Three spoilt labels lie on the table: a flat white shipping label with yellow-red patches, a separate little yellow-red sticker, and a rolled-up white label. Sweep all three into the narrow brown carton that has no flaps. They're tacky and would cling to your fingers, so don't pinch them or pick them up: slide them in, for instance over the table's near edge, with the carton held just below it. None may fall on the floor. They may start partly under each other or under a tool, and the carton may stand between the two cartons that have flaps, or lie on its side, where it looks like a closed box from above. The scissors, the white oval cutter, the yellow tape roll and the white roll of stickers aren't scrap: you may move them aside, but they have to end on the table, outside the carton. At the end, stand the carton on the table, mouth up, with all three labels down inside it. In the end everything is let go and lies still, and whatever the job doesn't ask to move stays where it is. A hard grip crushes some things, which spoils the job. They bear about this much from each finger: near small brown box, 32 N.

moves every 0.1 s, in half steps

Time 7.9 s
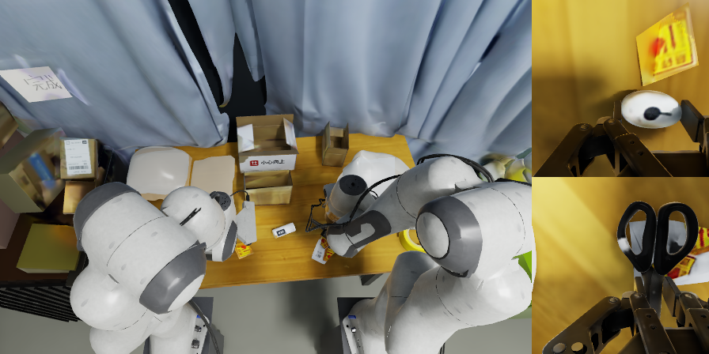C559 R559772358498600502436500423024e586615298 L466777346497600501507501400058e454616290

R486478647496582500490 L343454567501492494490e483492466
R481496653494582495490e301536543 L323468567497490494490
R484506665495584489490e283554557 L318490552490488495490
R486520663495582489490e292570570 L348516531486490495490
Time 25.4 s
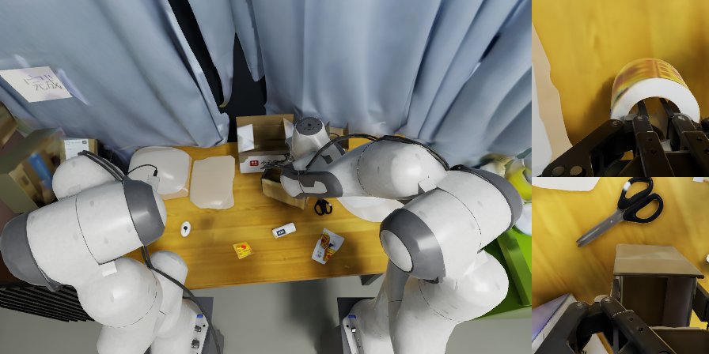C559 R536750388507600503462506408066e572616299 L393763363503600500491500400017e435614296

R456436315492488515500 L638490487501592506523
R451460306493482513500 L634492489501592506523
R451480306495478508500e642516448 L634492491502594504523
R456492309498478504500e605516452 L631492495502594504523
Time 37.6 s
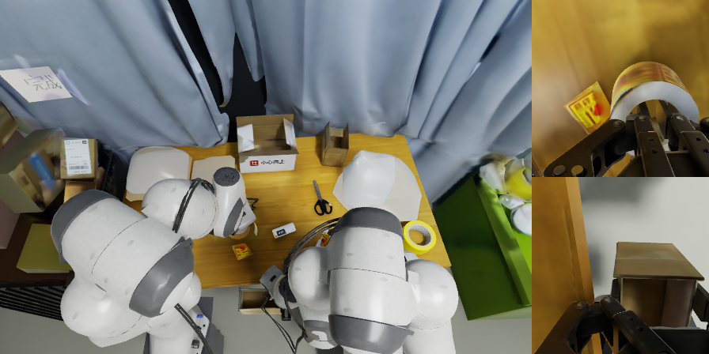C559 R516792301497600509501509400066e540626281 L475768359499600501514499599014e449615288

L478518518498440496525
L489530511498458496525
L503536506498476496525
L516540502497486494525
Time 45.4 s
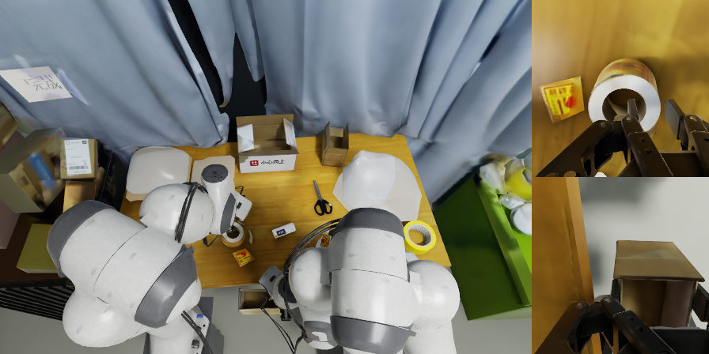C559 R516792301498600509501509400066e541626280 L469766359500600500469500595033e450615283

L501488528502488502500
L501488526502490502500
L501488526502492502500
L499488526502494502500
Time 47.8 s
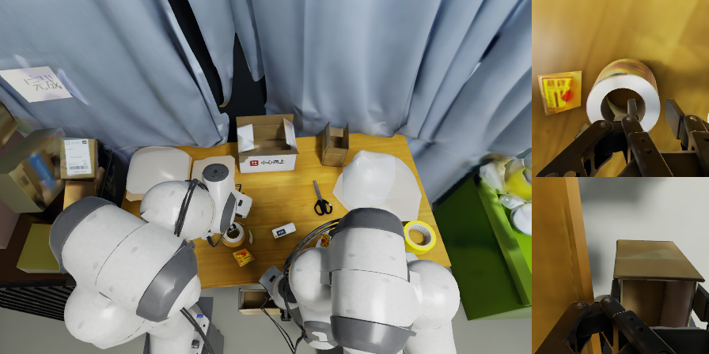C559 R516792301498600509501509400066e541626280 L468767358499600498456501590033e450615286

L506524501504494496500
L502526504504496498500
L501526506
L501528506
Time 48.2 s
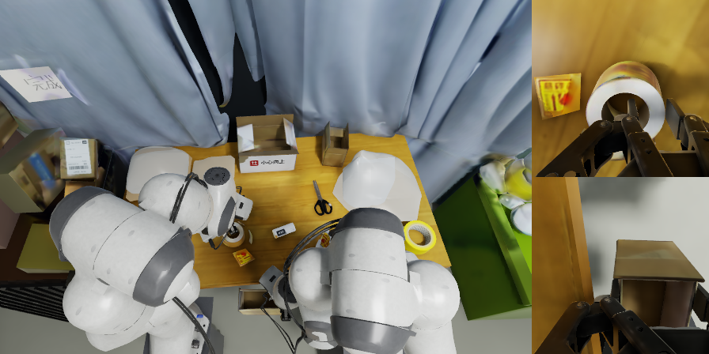C559 R516792301498600509501509400066e541626280 L468770358498600499456500590033e448615291

L506528505504498496500
L506526505505498494500
L510526503503498494500
L510522503503498494500
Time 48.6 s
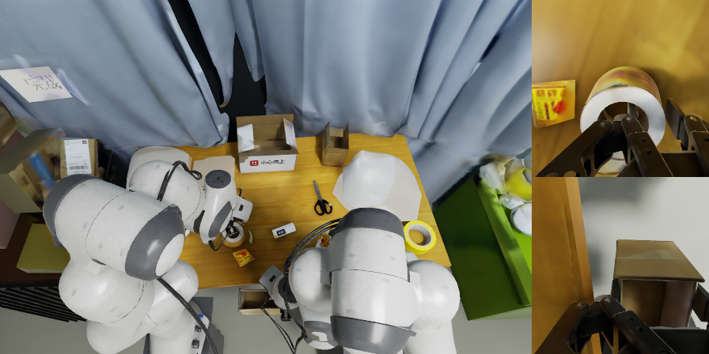C559 R516792301498600509501509400066e541626280 L467773358497600499456499590033e444615298

L514520501503496492500
L514512503503496492500
L512508505503496492500
L511502507503498492500
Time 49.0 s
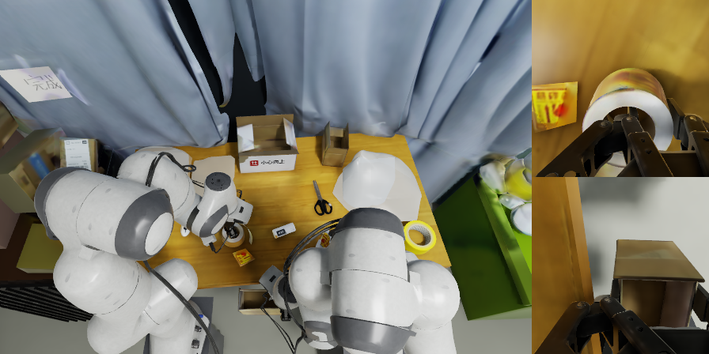C559 R516792301498600509501509400066e541626280 L468776357498600499455500590033e438616304

L509500511505498494500
L509498511505498494500
L509498511505498494500
L507498507
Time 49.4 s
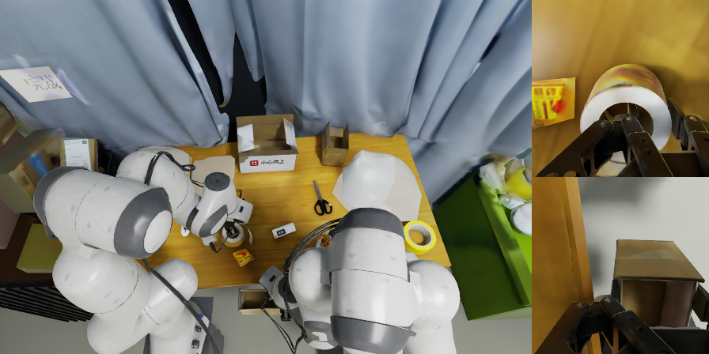C559 R516792301498600509501509400066e541626280 L468776358499600500455500589033e437616304

L504500502
hold
hold
hold
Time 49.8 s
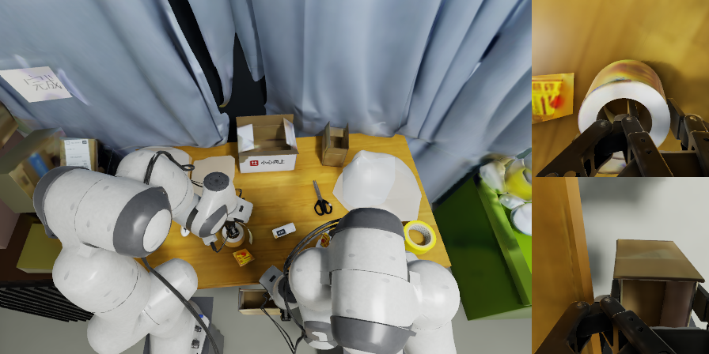C559 R516792301498600509501509400066e541626280 L469776359501600501454500589033e437616305

hold
hold
hold
hold
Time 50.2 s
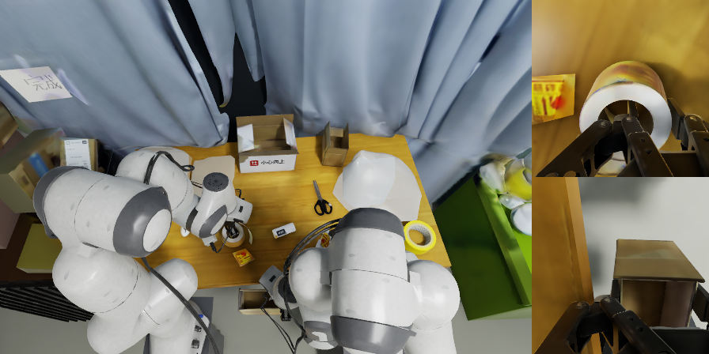C559 R516792301498600509501509400066e541626280 L469776358501600500454500589033e437616305

hold
hold
hold
L502498498500500502493
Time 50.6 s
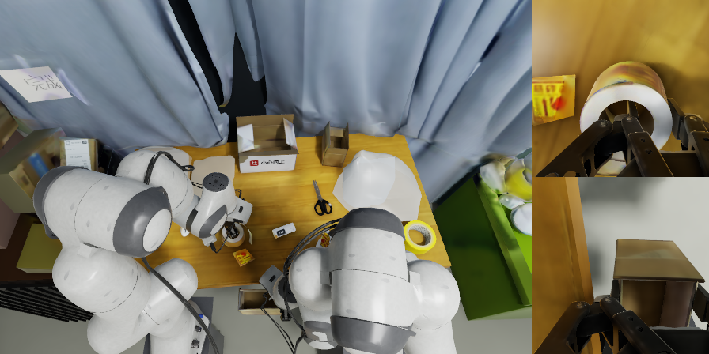C559 R516792301498600509501509400066e541626280 L469776358501600500455500589032e437616305

L502498496500500502493
L505498488500500502495
L510498477
L515498467
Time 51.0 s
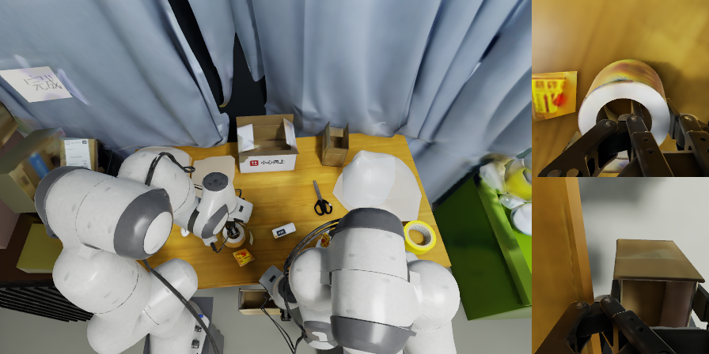C559 R516792301498600509501509400066e541626280 L470776358502600500454501589026e438616304

L514498461
L510498459499504506500
L506498458499504506500
L506498458501504506500
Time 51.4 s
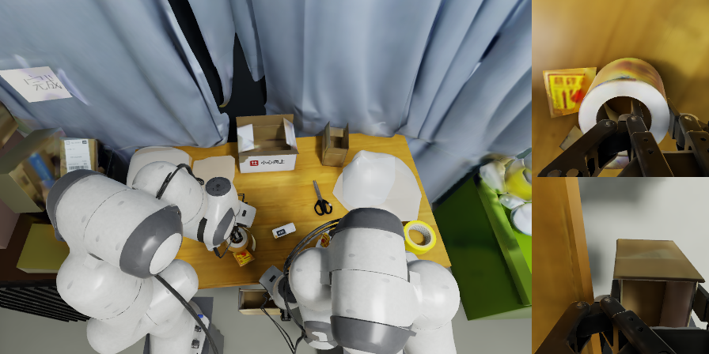C559 R516792301498600509501509400066e541626280 L473775354503600500454501589026e444615299

L508498457499502506500
L508498459499502506500
L508500461499502506500
L506500464497502506500
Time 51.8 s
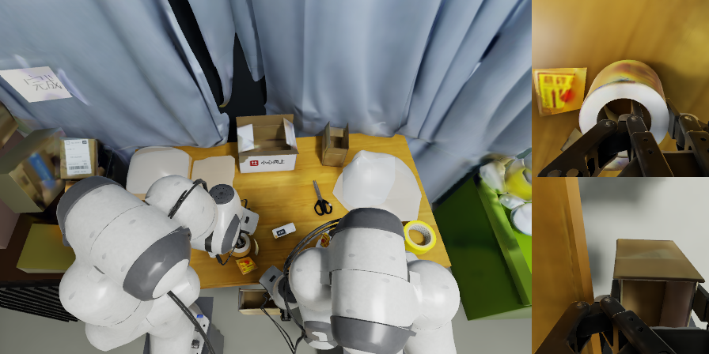C559 R516792301498600509501509400066e541626280 L475775349502600502454499589026e448615293

L505502470497502506500
L502502476496502504500
L502504480494500503500
L500504480494500503500
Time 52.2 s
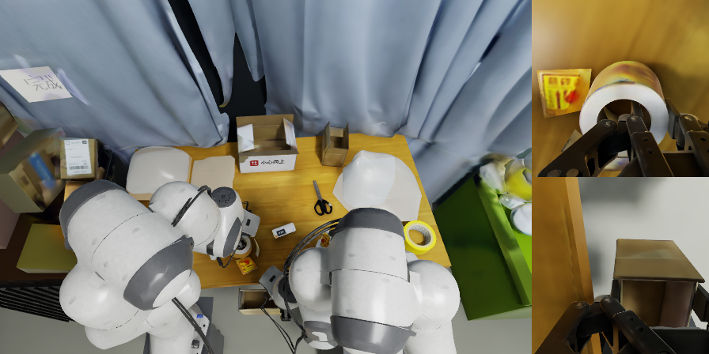C559 R516792301498600509501509400066e541626280 L475775348501600503455498589026e449615291

L500504480494500503500
L500504480494500503500
L500504480494500503500
L500504482494500503500
L502504482494500503500
L501504486
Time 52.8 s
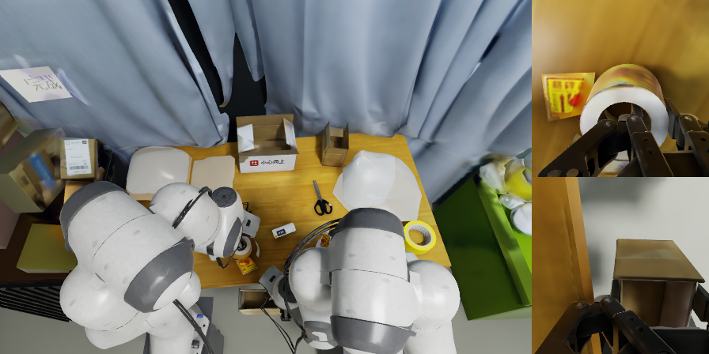C559 R516792301498600509501509400066e541626280 L475775347500600501455499589026e450615290

L503502490
L505502492
L505502494
L505502494
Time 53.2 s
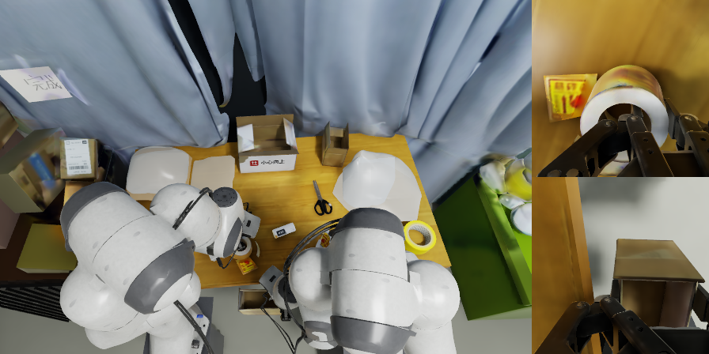C559 R516792301498600509501509400066e541626280 L475775346500600501455499589026e450615290

L505502494
L504502496
L504502498
hold
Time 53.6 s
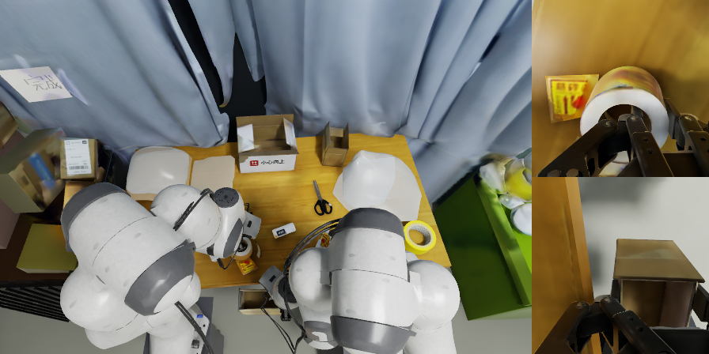C559 R516792301498600509501509400066e541626280 L475775346499600500455499589026e450615289

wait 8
R498498502
R496496502500502502500
R494494503500506502500
R492492503500508502500
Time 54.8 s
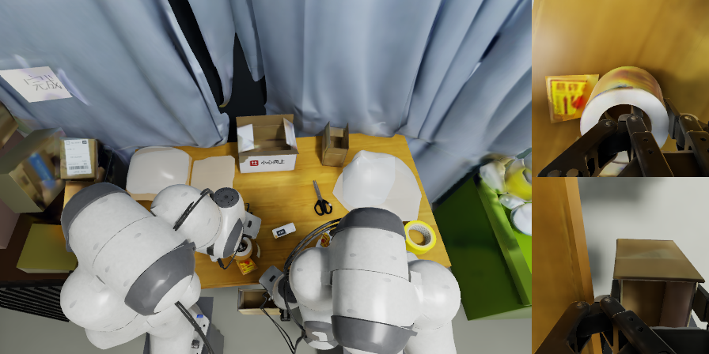C559 R515792301497600509500509400066e541626280 L475775346499600500455499589026e450615289

R493492505500510502500
R495492506500508500500
R497496506498506500500
R499496506
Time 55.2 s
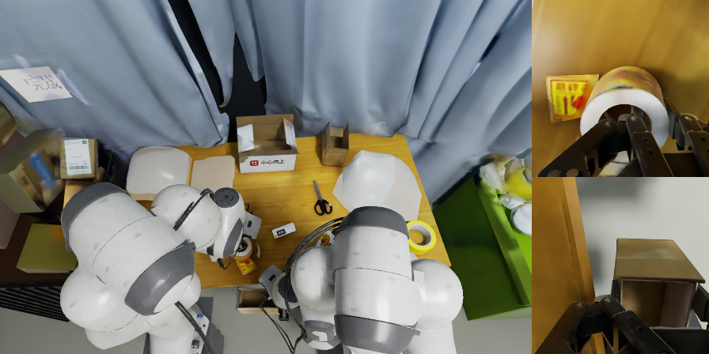C559 R514791300496600509498509400066e542625281 L475775346499600500455499589026e450615289

R499498506
R499498506
R501498506
R501500506
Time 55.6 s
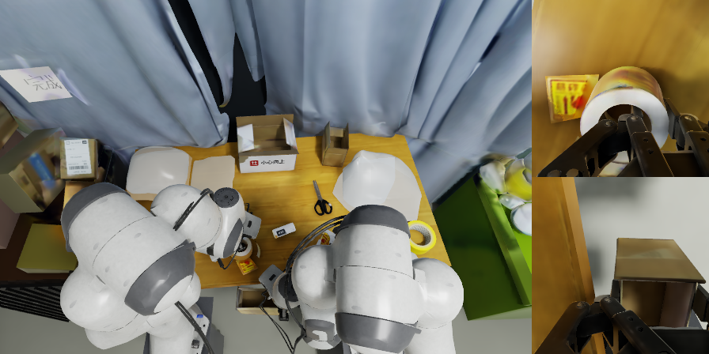C559 R514791300496600508497508400066e543625281 L475775346499600500455499589026e450615289

R501500506
R501500508
R501502508
R499502506
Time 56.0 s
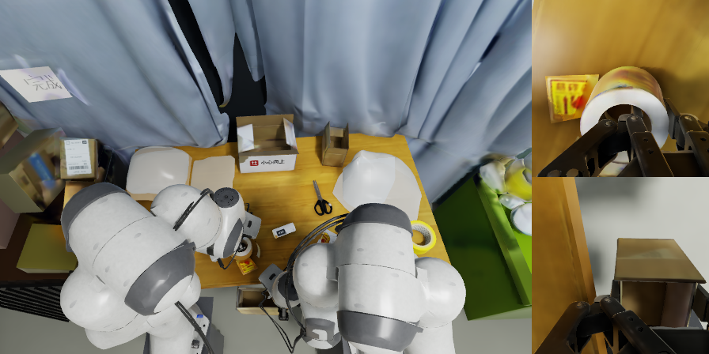C559 R514790301496600508496508400066e543624282 L475775346499600500455499589026e450615289

R499502506
R500502504
R500502504
R500502504
R500502504
R498502504
R498502504
R498502504
R498502504
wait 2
R498502504502498504500
R498504504503496508500
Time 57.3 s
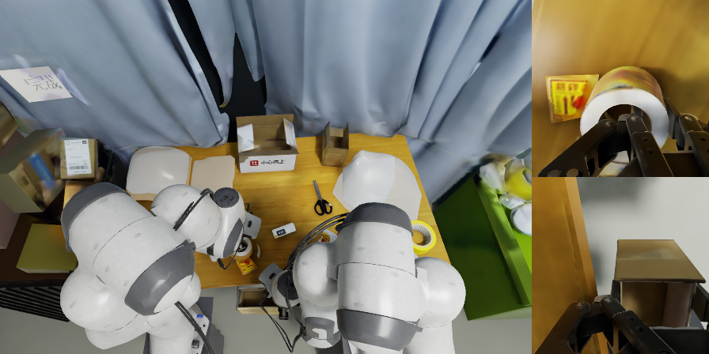C559 R515791301497600508496508400066e543625282 L475775346499600500455499589026e450615289

R498504504503496510500
R498504504505494513500
R498500504503496510500 L506500497500502498500
R498498502503496508500 L509500491500504498500
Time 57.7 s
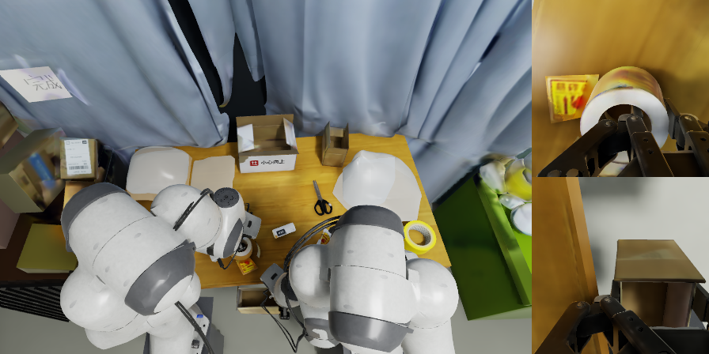C559 R515792302494599509497509400066e540626282 L475775346499600500455499589026e450615289

R496496500501498506500 L518500478500508498500
R496494500501498506500 L524500462500510498500
R496494500501498506500 L529500447500510498500
R496494500 L528496444502510498500
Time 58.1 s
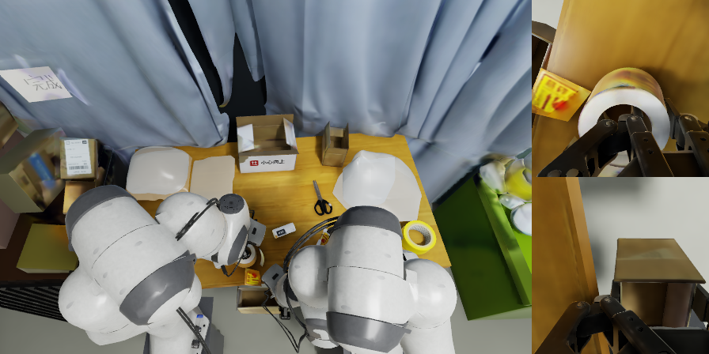C559 R515792302492599509497509400066e540627281 L479776338499600497457502590026e451615286

R498496500 L523492450506510499500
L520488458508512499500
L515486471508514499500
L512486481508516499500
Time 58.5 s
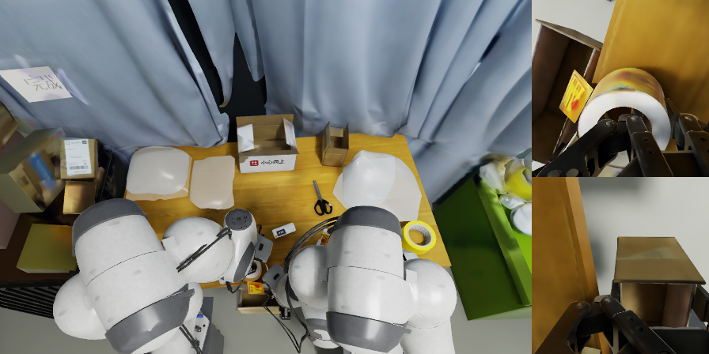C559 R514791302491599509497509400066e540627281 L483777327499600496460503592026e452615280

L506486501508512497500
L501486514508508497500e502504462
L496488522506506497500e503504472
L495490526506504497500
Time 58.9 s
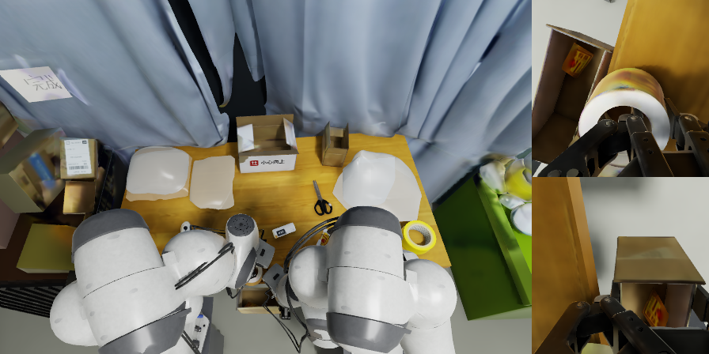C559 R514791302491599510498509400066e540627281 L485776324498600497464502593026e452616275

L497490528506504497500
L497490528506504497500
L497490528506504497500
L498490524506502497500
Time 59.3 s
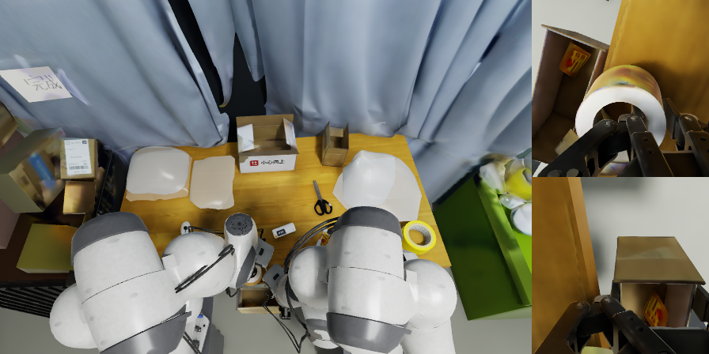C559 R514791302491599510498510400066e540627281 L484776325499600498465502594026e453616274

L500494518
L501496512
L501498506
L502500504
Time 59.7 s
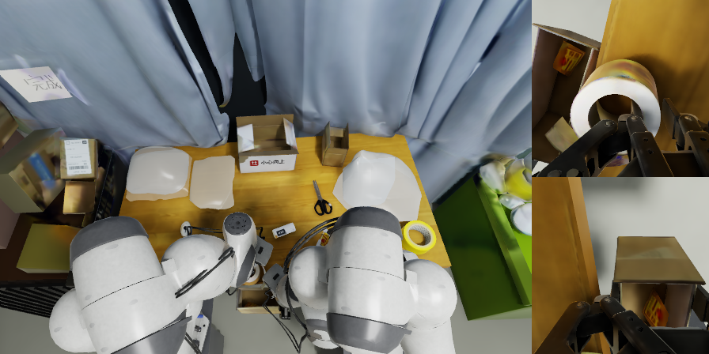C559 R514791302491599510498510400066e540627281 L484775327500600500466500594026e453616273

hold
hold
L502500502500500500474
L502500500500500500474
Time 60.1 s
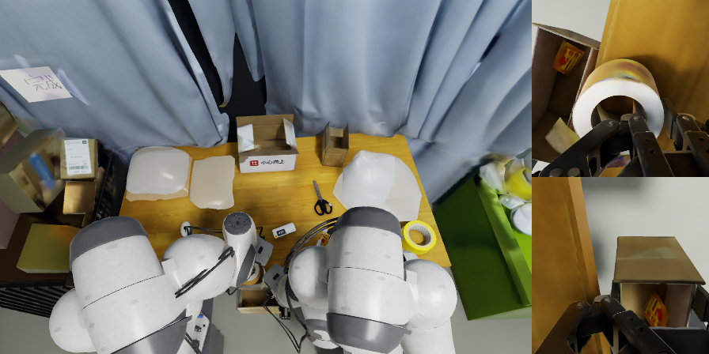C559 R514791302491599510498510400066e540627281 L484775328500600500465500594021e453616273

L502500500500500500477
L502502498500500500481
L502502496500500500481
L502502496498500500481
